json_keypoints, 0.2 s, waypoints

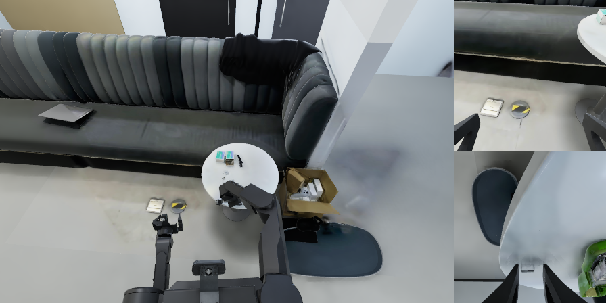R 535 -147 15, 5 -51 -86, 100 8 1, 23. L 447 237 65, 94 2 -35, 1 -100 -1, 99. Camera -50 -46 1229, 62 -3 -78, -5 -100 0
{"right": {"points": [529.4, -86.1, 118.5, 513.7, -148.7, 15.1, 556.1, -145.4, 15.4]}, "left": {"points": [333.9, 235.4, 106.7, 447.3, 177.8, 64.4, 445.7, 297.0, 66.0]}}

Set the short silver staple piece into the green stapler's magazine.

{"right": {"points": [528.5, -86.0, 122.9, 512.7, -148.7, 19.5, 556.3, -145.1, 19.9]}, "left": {"points": [334.5, 236.5, 108.6, 447.9, 179.0, 66.4, 446.3, 298.2, 68.0]}}
